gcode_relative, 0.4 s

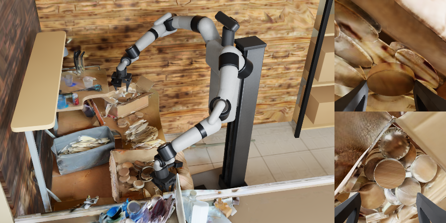R 451 -317 160, 6 -1 -100, 89 -46 5, 58. L 439 386 39, -14 15 -98, -42 89 19, 48. Camera 838 1498 1267, -28 -78 -56, -94 34 0

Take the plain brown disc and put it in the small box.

T1 G91 G1 X-9.4 Y44.5 Z25.8 A16.2 B1.1 C-2.3 S58.7
T2 G91 G1 X1.1 Y-0.8 Z18.0 A-0.2 B-0.4 C0.5 S4.2
